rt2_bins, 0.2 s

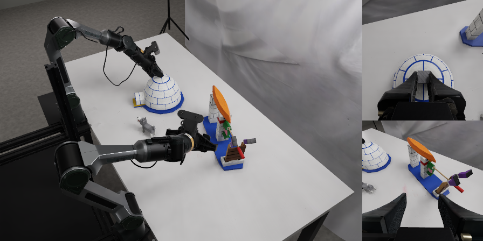R 290 -214 241, 68 46 -57, 57 -82 0, 54. L 398 270 155, 61 -20 -77, -30 -95 1, 18. Camera -127 -825 1009, 36 63 -69, 86 -50 0

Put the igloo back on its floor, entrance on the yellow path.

0 128 128 128 128 128 128 113 128 128 126 128 128 128 243
